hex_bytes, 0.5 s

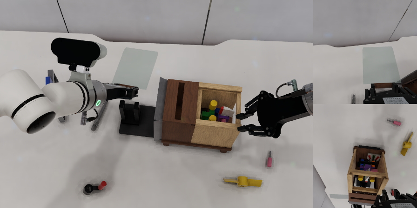R 173 601 268, -65 75 4, 4 9 -100, 21. L -74 677 388, 34 78 53, 93 -20 -30, 44. Camera 776, 0 89 46, 100 0 0

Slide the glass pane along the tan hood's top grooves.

7D48F163981059C61DAB77E697457D5EC9C1741824
